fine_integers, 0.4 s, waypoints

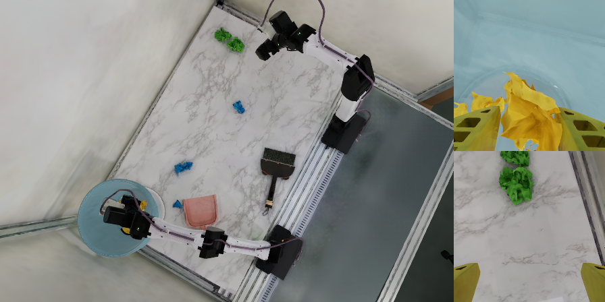R 444 -417 149, 48 -12 -87, -24 -97 0, 88. L 618 444 115, 57 5 -82, 19 -98 7, 43. Camera 282 197 1344, 7 -12 -99, -87 -49 0
44442,-41749,14881,29585,-3573,7738,8832,61764,44443,11505,29677,3139,9399,4291

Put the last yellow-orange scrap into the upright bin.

44430,-41743,14870,29573,-3603,7717,8902,62372,44004,12921,28993,2966,9859,3794
